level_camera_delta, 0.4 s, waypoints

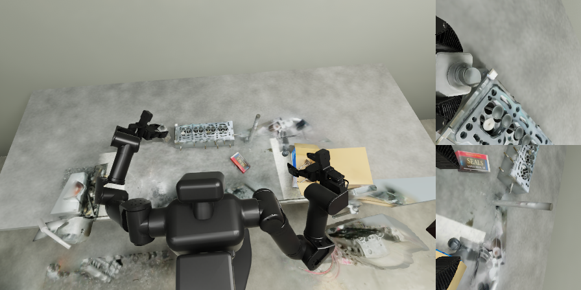R 359 1017 480, -37 58 73, 89 0 45, 105. L -347 1161 743, 47 71 52, 74 0 -67, 52. Camera 1277, -2 88 48, 100 2 0

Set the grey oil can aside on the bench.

L398502482500499500478
